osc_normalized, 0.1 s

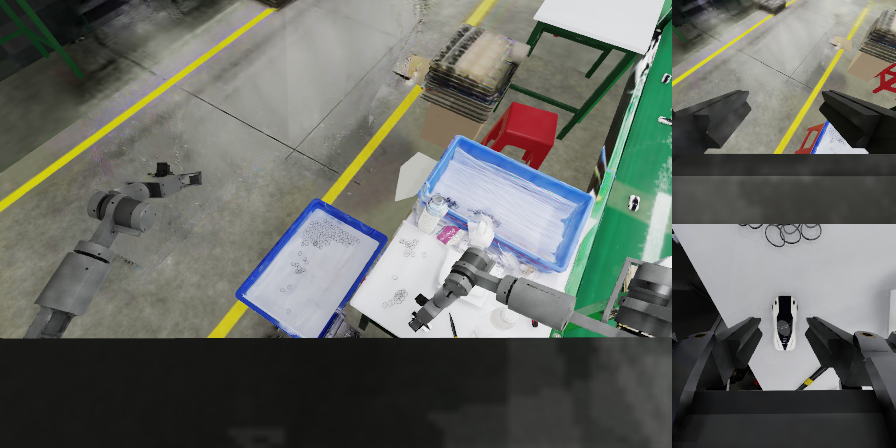R 326 -272 36, -1 0 -100, 64 -77 -1, 50. L 695 455 301, 73 -3 -68, -2 -100 3, 74. Base. Camera 107 1 1079, 47 0 -88, 0 -100 0

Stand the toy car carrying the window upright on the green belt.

[0.000, 0.000, 0.000, 0.000, 0.000, 0.000, -0.40, 0.000, 0.000, 0.000, 0.000, 0.000, 0.000, -0.99, 0.000, 0.000, 0.000]
